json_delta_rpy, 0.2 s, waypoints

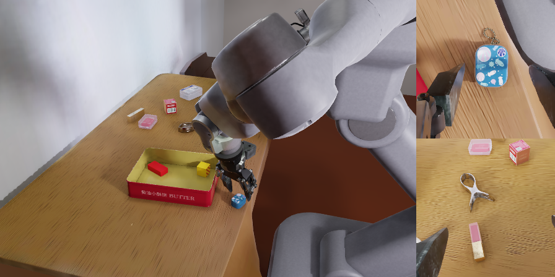R 290 -326 210, 76 24 -60, 27 -96 -4, 88. L 240 156 40, -13 -32 -94, -92 39 -1, 57. Camera 121 877 643, 24 -83 -51, -96 -28 0

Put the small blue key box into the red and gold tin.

{"left": {"position": {"x": -1.8, "y": -0.4, "z": -23.2}, "rotation": {"roll": 0.2, "pitch": 0.3, "yaw": 0.1}}}
